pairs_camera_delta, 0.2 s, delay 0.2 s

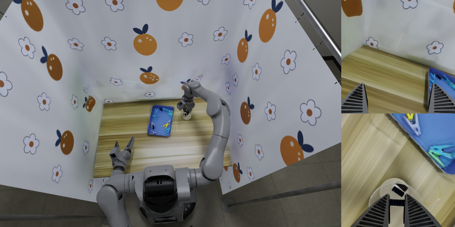R 128 -10 1518, 0 48 88, -61 -69 38, 27. L -318 187 1308, -4 -61 79, 93 -31 -19, 119. Camera 1385, -1 -48 -88

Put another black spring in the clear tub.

R: position x=+4 y=+5 z=+10 rotation rx=+0.0 ry=+0.3 rz=-0.3 grip=-4
